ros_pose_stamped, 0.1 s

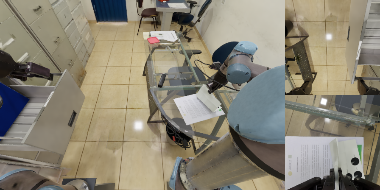R 522 -452 146, 1 0 -100, 26 -97 0, 9. L 370 358 430, 47 -1 -88, 1 100 -1, 88. Camera 75 -4 732, 58 -1 -81, -1 -100 1
right_pose: {position: {x: 0.5222, y: -0.4519, z: 0.1464}, orientation: {x: 0.992, y: 0.129, z: 0.003, w: 0.002}}
right_gripper: {position: 0.0088}
left_pose: {position: {x: 0.3702, y: 0.3578, z: 0.4297}, orientation: {x: 0.004, y: 0.971, z: -0.007, w: 0.241}}
left_gripper: {position: 0.0876}

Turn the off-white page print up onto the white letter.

right_pose: {position: {x: 0.5177, y: -0.4377, z: 0.1315}, orientation: {x: 0.992, y: 0.129, z: 0.003, w: 0.001}}
right_gripper: {position: 0.0000}
